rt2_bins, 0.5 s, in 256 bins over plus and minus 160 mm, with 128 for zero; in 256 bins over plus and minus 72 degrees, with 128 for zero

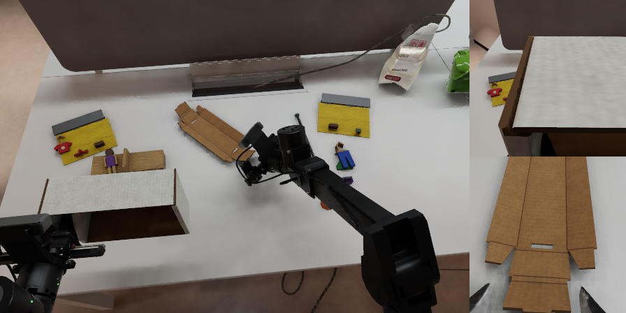R 584 -63 30, 54 58 -61, 73 -68 0, 66. L 362 291 243, 98 2 -21, 2 -100 0, 8. Camera 164 0 748, 51 -3 -86, -6 -100 0

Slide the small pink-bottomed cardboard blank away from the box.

0 128 128 127 128 128 129 157 128 128 128 128 128 128 255
